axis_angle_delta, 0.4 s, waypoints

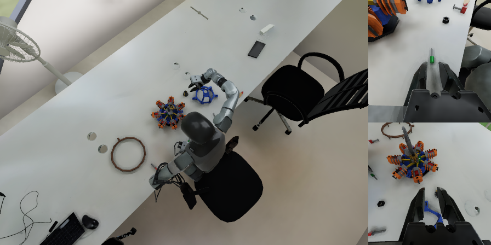R 323 -221 150, 30 70 -64, 92 -40 -1, 23. L 86 20 20, 34 -74 -58, -90 -43 1, 22. Camera -76 196 1235, 23 -20 -95, -68 -74 -1

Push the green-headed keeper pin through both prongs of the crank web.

right position: 0.0 0.0 0.0; rotation: -0.14 0.89 -0.43 0.1; gripper: 2.4
left position: 0.6 -1.0 -0.8; rotation: 0.39 0.67 0.63 0.4; gripper: 2.3
